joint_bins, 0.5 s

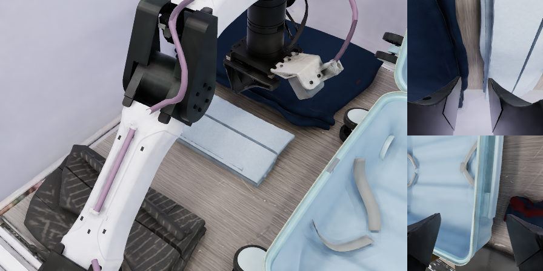R joints -14 70 53 -32 -38 5, 306 -276 170, 65 47 -60, 13 -84 -52, 88. L joints 8 143 140 -87 2 100, 476 403 81, 1 -3 -100, -100 4 -1, 35. Camera -115 -12 698, 52 46 -72, 65 -76 -1

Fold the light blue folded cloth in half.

128 128 128 128 128 128 255 129 100 109 133 129 129 134
